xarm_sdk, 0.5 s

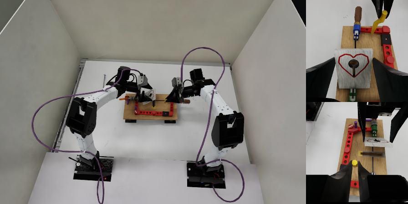R 331 -81 195, -10 95 -29, 99 10 -1, 10. L 388 14 155, 2 -96 -28, -100 -3 1, 76. Camera -108 -23 984, 47 2 -88, 5 -100 0
right.set_servo_cartesian([331.4, -80.5, 195.3, -178.4, -73.0, 94.4])
right.set_gripper_position(104)
left.set_servo_cartesian([387.7, 13.6, 155.4, 178.8, -74.0, -87.3])
left.set_gripper_position(758)

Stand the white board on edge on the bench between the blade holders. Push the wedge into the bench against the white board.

right.set_servo_cartesian([331.4, -80.4, 195.2, -178.2, -73.0, 94.3])
right.set_gripper_position(0)
left.set_servo_cartesian([384.9, 36.0, 172.7, 180.2, -74.2, -88.3])
left.set_gripper_position(737)
